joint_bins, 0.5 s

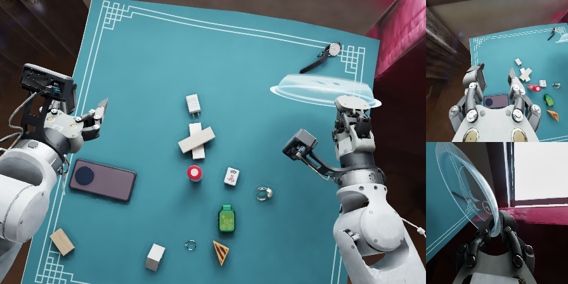R joints -78 -50 63 -103 -130 -4 20, 539 -226 261, 96 19 -20, 23 -15 96, 9. L joints 89 -62 -84 -127 65 13 -57, 452 244 291, 80 -12 -58, -14 -99 0, 48. Camera 305 -8 948, 16 3 -99, 17 -99 0

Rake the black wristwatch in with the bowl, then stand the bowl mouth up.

175 104 117 182 119 122 119 0 128 128 128 128 128 128 128 101
